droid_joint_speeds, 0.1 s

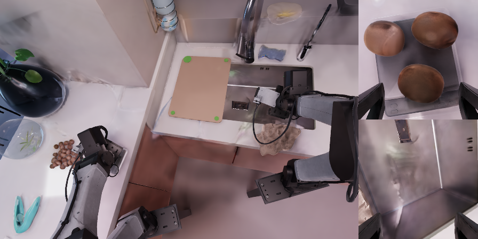R joints -18 85 30 -4 -1 -71, 293 -342 355, 48 -14 -87, 68 -56 47, 66. L joints 10 72 37 -28 -19 -32, 264 350 423, 37 39 -84, 73 -69 -1, 69. Camera 3 -1 1080, 43 6 -90, -25 -95 -19

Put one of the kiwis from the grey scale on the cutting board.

[0.00, 0.00, 0.00, 0.00, 0.01, 0.00, 0.33, 0.02, 0.11, -0.07, 0.18, 0.01, 0.02, 0.31]
